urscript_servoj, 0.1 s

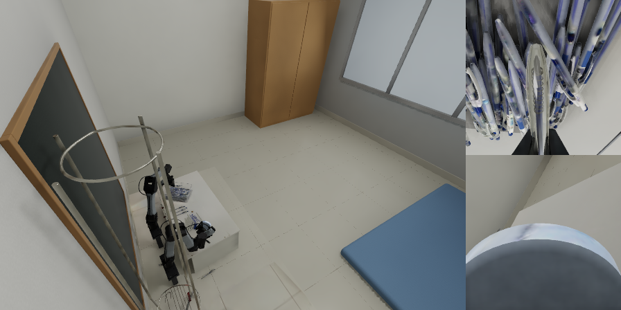R joints -10 102 24 64 -63 40, 353 -102 404, 59 80 -11, 43 -43 -79, 90. L joints 49 113 95 -63 14 -107, 298 476 400, 28 -4 -96, 40 91 8, 7. Camera -22 -1112 1944, 42 67 -61, 84 -54 0
servoj([-0.1826, 1.7874, 0.4261, 1.1095, -1.1010, 0.6939]) # right
rq_move(21) # right
servoj([0.8622, 1.9668, 1.6510, -1.0974, 0.2401, -1.8707]) # left
rq_move(236) # left

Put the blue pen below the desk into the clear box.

servoj([0.0108, 1.8345, 0.5016, 1.2723, -1.1494, 0.8711]) # right
rq_move(34) # right
servoj([0.7860, 2.0502, 1.6179, -1.0063, 0.2760, -1.8338]) # left
rq_move(249) # left
